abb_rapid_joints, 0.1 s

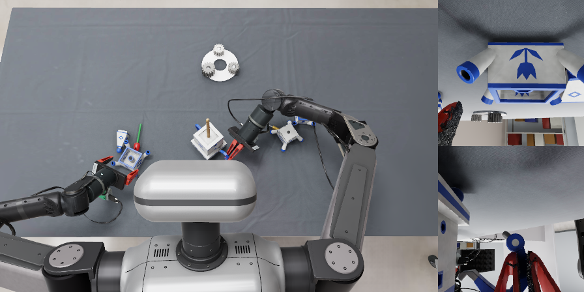R joints 17 151 -92 32 -71 93, 340 -76 80, -56 55 -62, -72 -70 3, 7. L joints 6 107 -35 86 54 113, 320 268 73, 60 -31 -74, 47 88 1, 89. Camera 30 -19 1142, 31 -2 -95, -3 -100 1
T_ROB_R: MoveAbsJ [17.2,151.2,-92.2,32.3,-70.7,92.8], vmax, fine, tool0;
T_ROB_R: g_MoveTo 6.8;
T_ROB_L: MoveAbsJ [5.5,107.2,-35.0,86.5,54.3,112.6], vmax, fine, tool0;
T_ROB_L: g_MoveTo 88.7;

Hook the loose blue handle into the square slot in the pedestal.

T_ROB_R: MoveAbsJ [17.2,151.5,-92.4,32.1,-70.7,92.9], vmax, fine, tool0;
T_ROB_R: g_MoveTo 0.0;
T_ROB_L: g_MoveTo 87.5;
